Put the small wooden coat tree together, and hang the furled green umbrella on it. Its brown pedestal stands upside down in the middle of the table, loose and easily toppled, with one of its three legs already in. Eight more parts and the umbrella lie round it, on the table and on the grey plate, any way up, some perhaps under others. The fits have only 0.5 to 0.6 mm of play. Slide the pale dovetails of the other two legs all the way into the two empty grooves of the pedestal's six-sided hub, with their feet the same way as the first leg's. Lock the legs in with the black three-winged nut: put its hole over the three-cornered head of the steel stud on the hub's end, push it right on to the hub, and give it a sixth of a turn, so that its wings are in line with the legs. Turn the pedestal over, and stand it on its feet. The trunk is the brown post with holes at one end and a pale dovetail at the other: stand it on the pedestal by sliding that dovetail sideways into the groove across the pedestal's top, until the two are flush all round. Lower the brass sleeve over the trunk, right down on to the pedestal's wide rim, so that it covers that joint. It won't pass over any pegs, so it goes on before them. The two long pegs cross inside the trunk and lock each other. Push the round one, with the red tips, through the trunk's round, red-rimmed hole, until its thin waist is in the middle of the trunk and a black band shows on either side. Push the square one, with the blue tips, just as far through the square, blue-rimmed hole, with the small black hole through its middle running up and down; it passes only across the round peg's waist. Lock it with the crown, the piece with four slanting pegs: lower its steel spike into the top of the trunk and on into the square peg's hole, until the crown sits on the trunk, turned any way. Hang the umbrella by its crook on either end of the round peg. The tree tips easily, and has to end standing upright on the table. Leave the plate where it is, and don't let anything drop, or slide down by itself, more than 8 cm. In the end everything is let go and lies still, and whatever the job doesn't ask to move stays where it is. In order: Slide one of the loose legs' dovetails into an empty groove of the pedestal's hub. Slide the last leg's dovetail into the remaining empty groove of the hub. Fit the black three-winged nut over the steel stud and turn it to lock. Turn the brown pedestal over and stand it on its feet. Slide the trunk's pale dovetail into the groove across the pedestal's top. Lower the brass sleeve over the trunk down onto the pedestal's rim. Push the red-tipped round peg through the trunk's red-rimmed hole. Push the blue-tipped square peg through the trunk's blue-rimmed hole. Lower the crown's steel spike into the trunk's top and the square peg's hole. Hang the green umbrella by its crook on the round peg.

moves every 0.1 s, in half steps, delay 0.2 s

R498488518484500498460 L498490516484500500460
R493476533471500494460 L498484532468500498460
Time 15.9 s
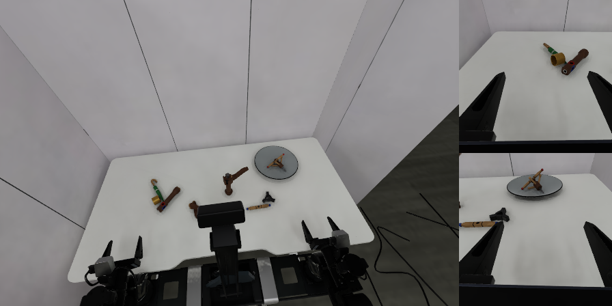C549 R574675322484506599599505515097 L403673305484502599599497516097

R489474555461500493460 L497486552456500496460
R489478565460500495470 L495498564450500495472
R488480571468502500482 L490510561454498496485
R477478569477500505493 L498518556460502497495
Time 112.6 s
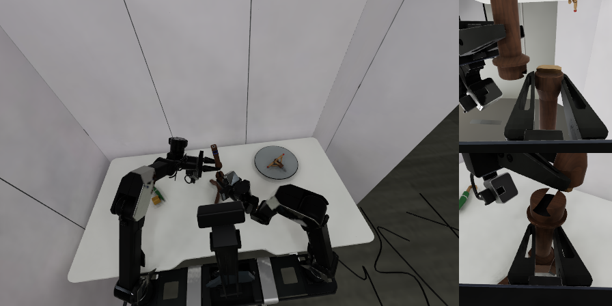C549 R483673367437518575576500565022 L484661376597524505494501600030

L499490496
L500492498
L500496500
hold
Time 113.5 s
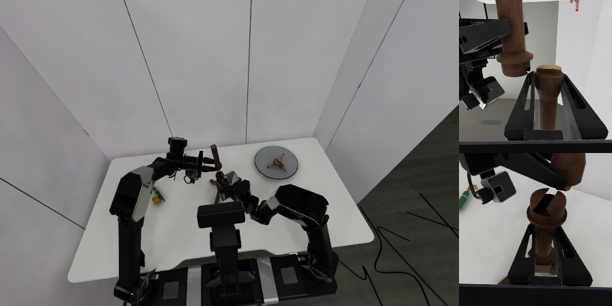C549 R483674367437518575576500565022 L484661374597526504496501600030

L498504498497500508490
L498506498497502508490
L500506502
L501506504
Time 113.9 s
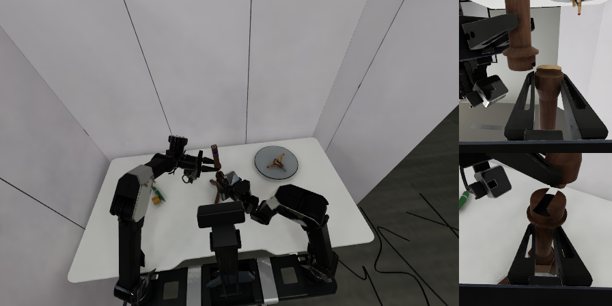C549 R483674367437518575576500565022 L484660373595530502497501600030

L501506504
L499506504
L499506504
L499504504
hold
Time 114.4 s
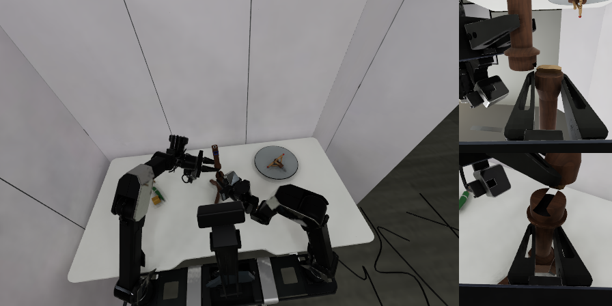C549 R483674367437518575576500565022 L484660373595531502497502600030

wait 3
L500500498
hold
L501500492
L504500488
L504498482
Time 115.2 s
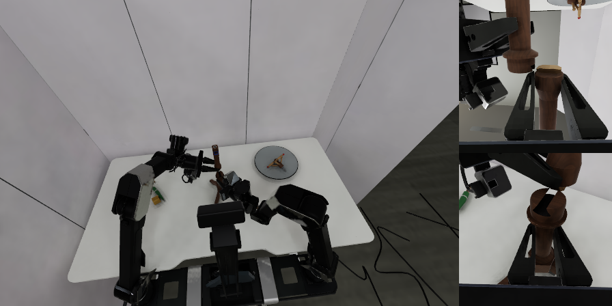C549 R483674367437518575576500565022 L484661374595531502497502600030

L507494481500502498490
L506496483
L506496483
L506496483
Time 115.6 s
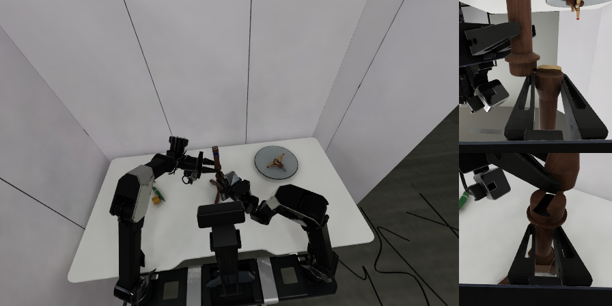C549 R483674367436518575576500565022 L484661373595531504495500600030

L508496485496504499490
L508496485496504499490
L508496485496504499490
L508496487496504497490
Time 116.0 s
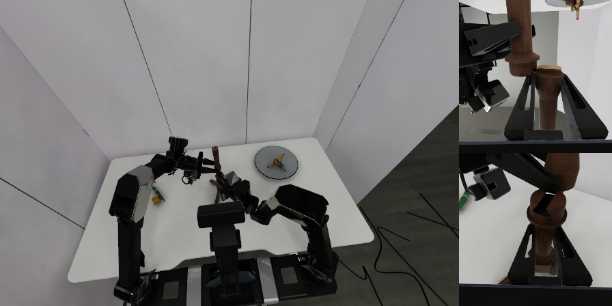C549 R483674367436518575576500565022 L484661373595531504495500600030

L508496487
L508496489
L508496489
L508496489
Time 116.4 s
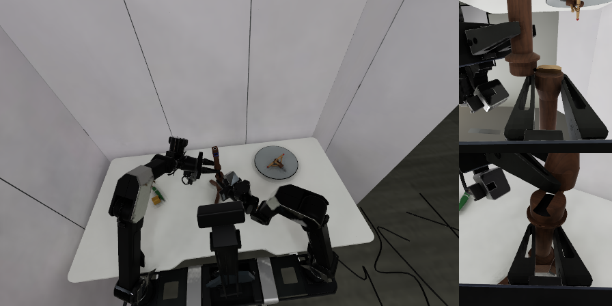C549 R483674367436518575576500565022 L484661372595531505495501600030

L508496489
L508496489
L508496489
L507496491
L507496491
L508496489
L507496491
L505492491
L505488491
L507490491
R501500504 L507492491
R501500504 L509494491
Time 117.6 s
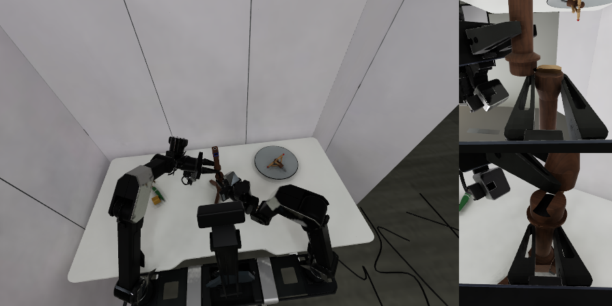C549 R482673367436518574576500565022 L483661372595532504495502600030

R501500504 L509494491
R501500504 L509494491
R501502504 L507496491
R501500504 L505494491
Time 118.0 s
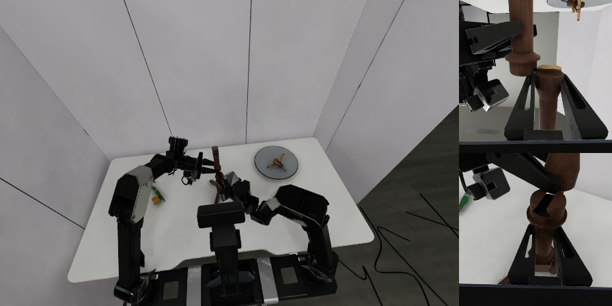C549 R483673367436518574576500565022 L484661372595532504495502600030

R501500504 L503494490
R501500504 L503492490
R501500504 L503490490
R501502504 L505492491
R501502504 L507494491
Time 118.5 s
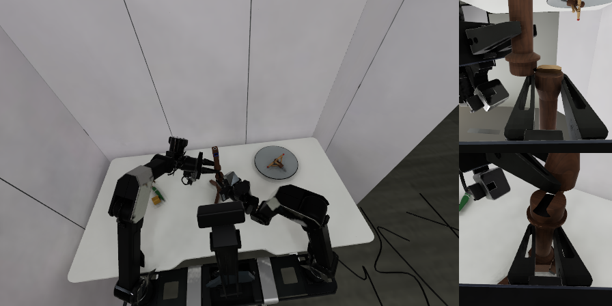C549 R482673367436518574576500566022 L483661372595532504495502600030

R501502504 L507494491
R501502504 L507494491
R501502504 L507494491
R501500504 L507494491
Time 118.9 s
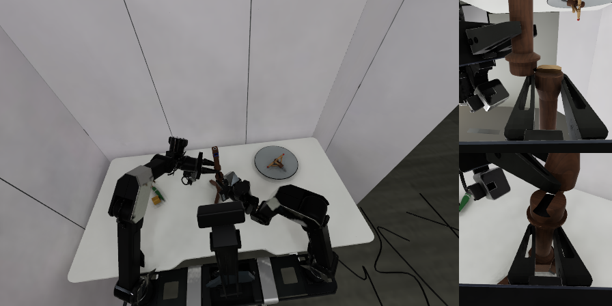C549 R482673367436518574576500566022 L483661372595532504495502600030

R501500504 L507494491
R501502504 L507494491
R501500504 L507494491
R501502504 L507494491
R501500504 L507494491
R501502504 L507494491
R501502504 L507494491
R501502504 L507494491
R501502504 L507494491
R501502506 L504494497500504500490
R501500504 L500494500
R503502506 L497498506502502500490
R503502506 L497498506
R503500506 L499496504
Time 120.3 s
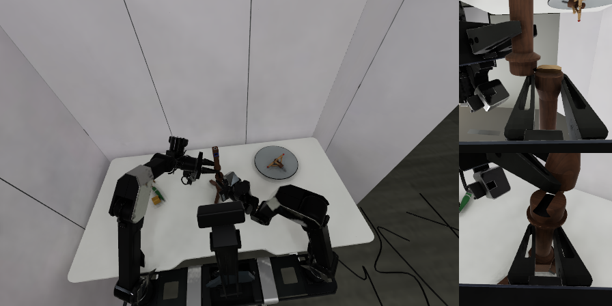C549 R482673366435518574575500566022 L483661372594533503496502600030

R501502504 L497496504
R501502504 L497498504
R501502504 L500498502
R504502503 L500498502
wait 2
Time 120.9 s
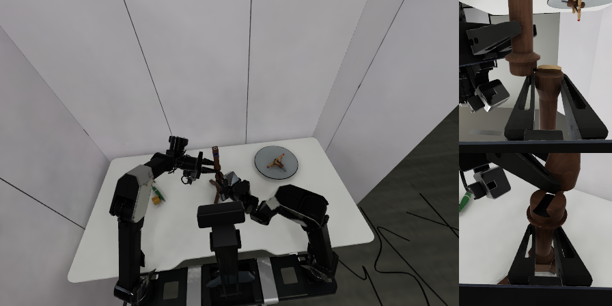C549 R482673367436518574576500565022 L483661372594533504496501600030

hold
L500496502
L499494504502502500490
L498496502
L497502508
L495502509
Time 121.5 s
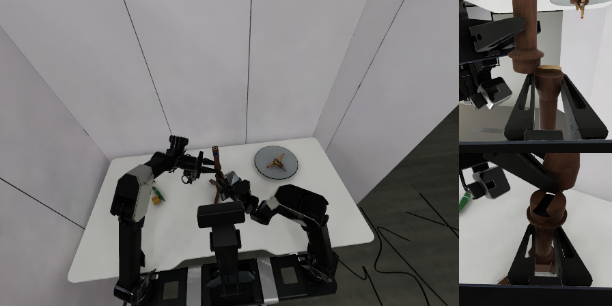C549 R483673367436517575576500565022 L484660372595532501499501600030

L495500509
L493500507
L493500507
L495500507
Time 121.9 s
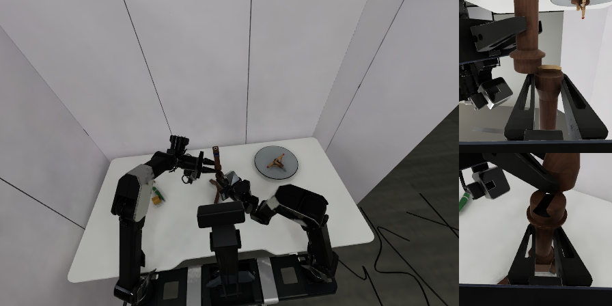C549 R483673367436517575576500565022 L484660372595532501499501600030

L495500505
L495500505
L497500506
L497500504
L497500504
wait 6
L499500504
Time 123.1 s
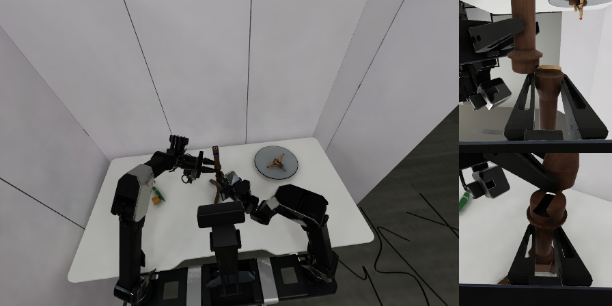C549 R483673367436518575576500565022 L484660372595532502498501600030

L499500510
L501502508500502500490
L506508501
L506514497
L506512497
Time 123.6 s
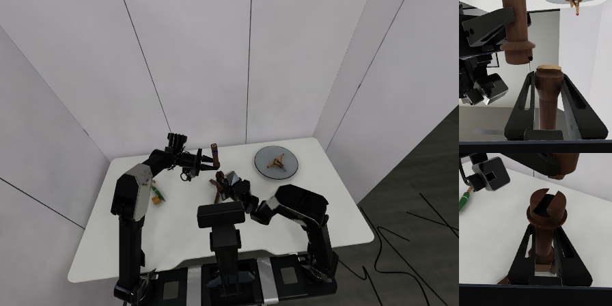C549 R483673367436518575576500565022 L483658374595532503497498600030

L507510495
L507510495
L504508497
L504506499
L504504499
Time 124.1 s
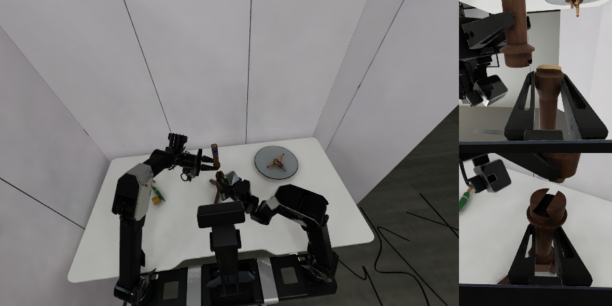C549 R483673367436518575576500565022 L483659374595532503497499600030

hold
hold
hold
hold
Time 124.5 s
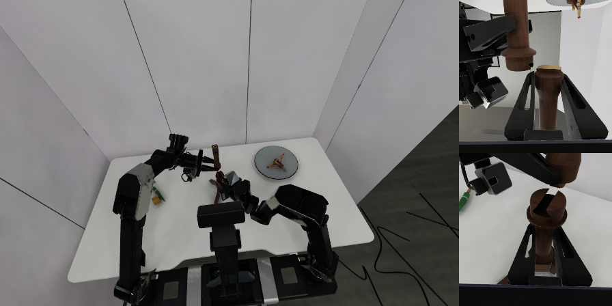C549 R483673367436518575576500565022 L483660374595532502498499600030

L503502496
L507504493
L507502495
L502498498
L500496500
hold
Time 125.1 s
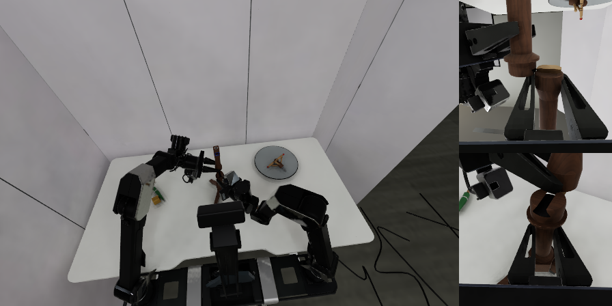C549 R483673367436518575576500565022 L484661373595532501499500600030

L498496500
L500496500
hold
hold
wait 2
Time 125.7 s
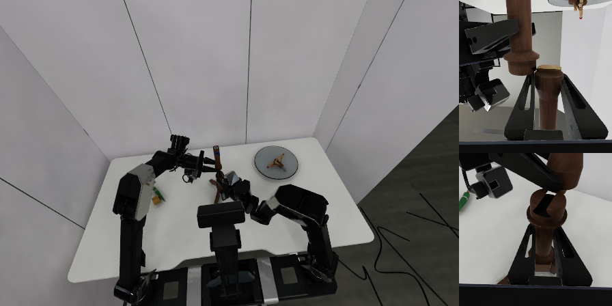C549 R483673367436518575576500565022 L484660373595532502498500600030

hold
L496498499
L494498501
L497498496
L501500490
L503500490
L504498488500502500490
L504498486
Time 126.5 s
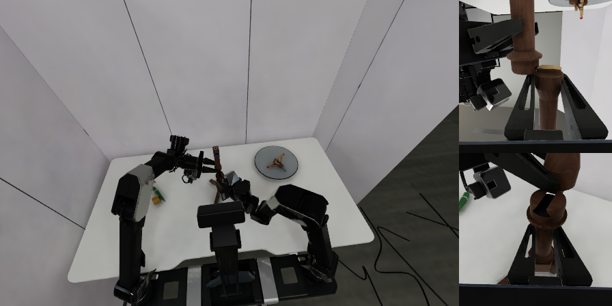C549 R483673367436518575576500565022 L484660372595532502498500600030

L504498488
L503500492
hold
hold
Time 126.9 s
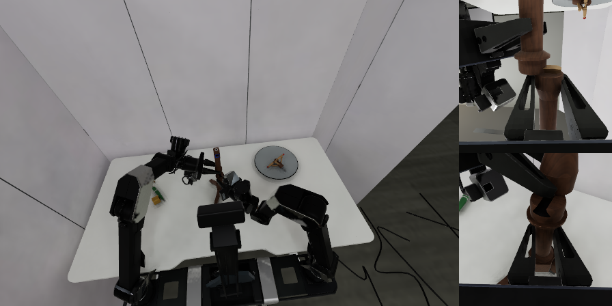C549 R483673367436518575576500565022 L485660370595532501499500600030

hold
L503498492
L504498486
L504498488
L504498488
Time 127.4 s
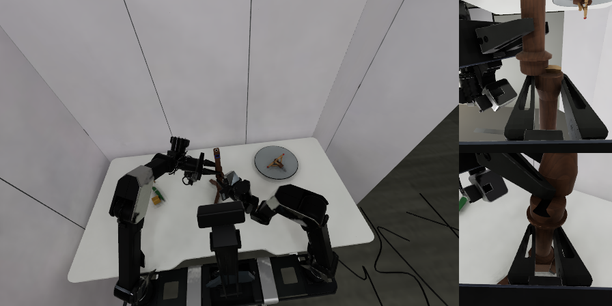C549 R483673367436518575576500565022 L485660369595532501499500600030

L504498486
L504498486
L503498492
hold
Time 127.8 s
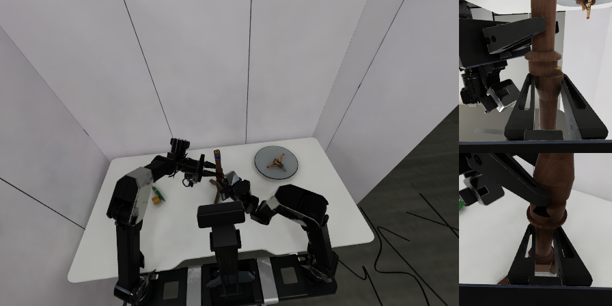C549 R483673368436518575576500564022 L486660367595532501499500600030

hold
hold
L501498496
L501498494
L501500494
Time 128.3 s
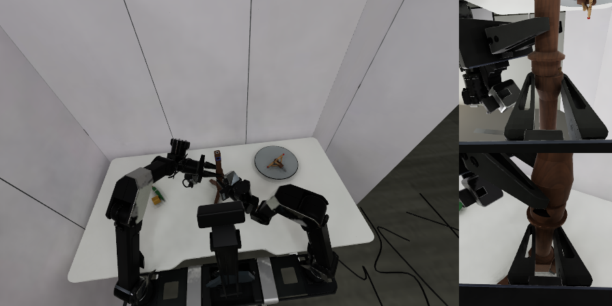C549 R483673368436518575576500564022 L486660367595532501499500600030

L501498496
hold
hold
hold
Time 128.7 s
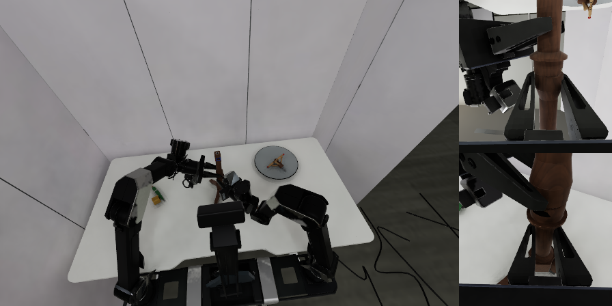C549 R483673367436518575576500565022 L486660366595532501499499600030

L500498498498502500514
L500498498498502500514
L500500500500502498512
L499504504
L499504504
L498506502
